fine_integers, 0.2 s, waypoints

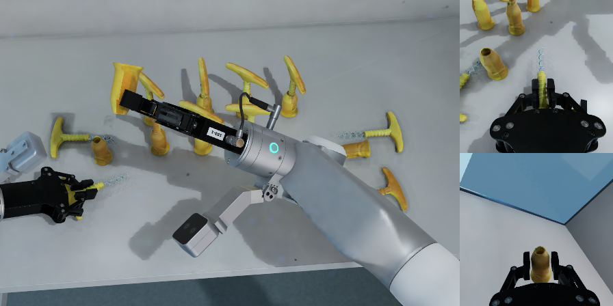R 530 100 353, 4 84 54, -61 -41 68, 27. L 590 214 38, 39 -79 -47, -89 -45 3, 10. Camera 149 1 870, 52 -1 -85, -1 -100 1
52974,9971,35331,-3672,12228,22048,2742,58972,21410,3825,19678,-11843,11649,984

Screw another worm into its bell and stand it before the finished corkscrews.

52997,9911,35483,-3550,12124,22146,0,57078,20430,8689,18834,-10712,11394,0
